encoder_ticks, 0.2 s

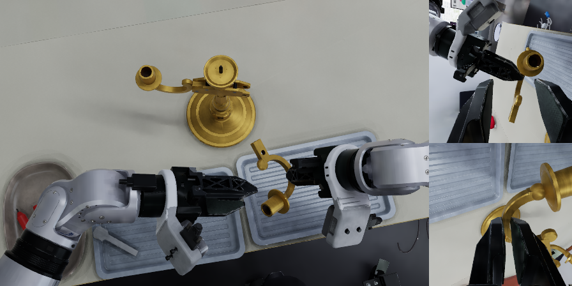R joints -71 -81 54 -22 -13 -36 50, 239 -80 121, 18 47 -86, 1 88 48, 7. L joints -61 61 -47 -1 -10 -53 -40, 218 1 175, -14 -92 -35, -26 38 -89, 37. Camera 142 50 822, 22 -4 -97, -19 -98 0
1242,1125,2665,1800,1903,1636,2616,7,1350,2738,1511,2037,1940,1444,1592,37

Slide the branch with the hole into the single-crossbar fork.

1230,1122,2638,1839,1878,1563,2568,0,1349,2738,1511,2036,1940,1445,1592,38
